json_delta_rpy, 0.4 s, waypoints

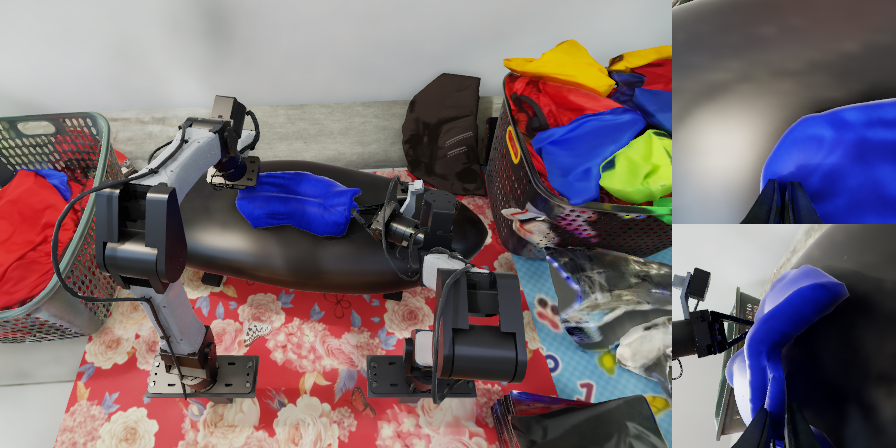R 298 -95 331, 56 79 -23, 11 -34 -93, 9. L 395 163 307, 33 -2 -94, -10 -99 -2, 6. Camera -190 -48 1046, 54 0 -84, 0 -100 0

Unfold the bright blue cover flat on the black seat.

{"right": {"position": {"x": 11.1, "y": 4.5, "z": -7.5}, "rotation": {"roll": 0.6, "pitch": 0.2, "yaw": 0.6}, "grip": 0.00}, "left": {"position": {"x": 0.4, "y": 10.6, "z": -3.0}, "rotation": {"roll": -0.6, "pitch": 0.0, "yaw": 0.1}, "grip": 0.00}}
